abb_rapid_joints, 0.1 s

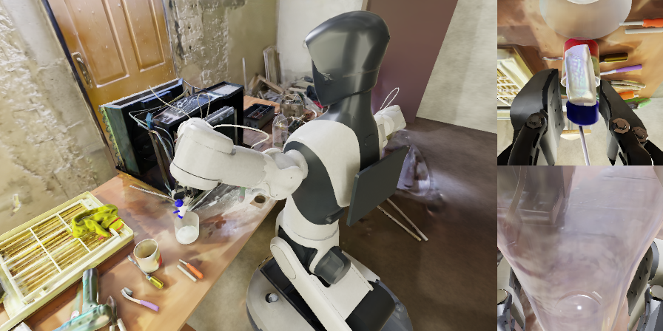R joints -29 -8 -13 -132 -20 29 -19, 424 -175 89, 89 45 -12, 45 -89 1, 85. L joints -101 -34 106 -130 -2 -47 -77, 232 453 168, -9 36 -93, -97 -24 0, 27. Camera -408 651 809, 63 -48 -61, -60 -80 0
T_ROB_R: MoveAbsJ [-29.5,-7.6,-12.7,-131.7,-20.5,28.8,-19.0], vmax, fine, tool0;
T_ROB_R: g_MoveTo 85.4;
T_ROB_L: MoveAbsJ [-100.7,-33.8,106.0,-130.4,-1.7,-47.2,-77.5], vmax, fine, tool0;
T_ROB_L: g_MoveTo 27.2;

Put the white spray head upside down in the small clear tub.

T_ROB_R: g_MoveTo 125.5;
T_ROB_L: MoveAbsJ [-96.7,-33.2,106.2,-131.4,2.6,-44.2,-74.2], vmax, fine, tool0;
T_ROB_L: g_MoveTo 0.0;
